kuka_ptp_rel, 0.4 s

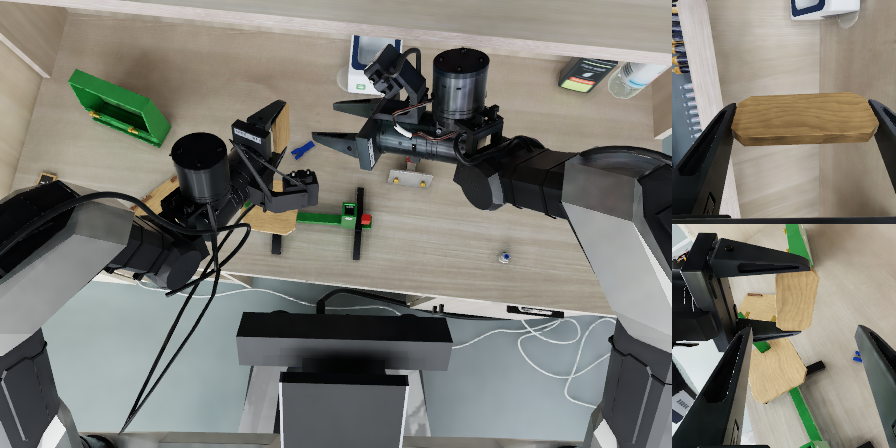R joints 31 118 -77 -23 35 -3, 426 11 261, 29 89 -34, 82 -42 -39, 60. L joints -34 114 -44 -61 8 88, 435 83 213, 81 -42 -40, -42 7 -91, 75. Camera 152 -2 830, 23 0 -97, 2 -100 0

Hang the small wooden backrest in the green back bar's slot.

R: PTP_REL {A1 0.90, A2 2.30, A3 -2.27, A4 -0.52, A5 -0.83, A6 0.22}
R: GRIP(62.0)
L: PTP_REL {A1 -0.24, A2 0.10, A3 0.86, A4 -1.38, A5 0.44, A6 0.46}
L: GRIP(34.3)
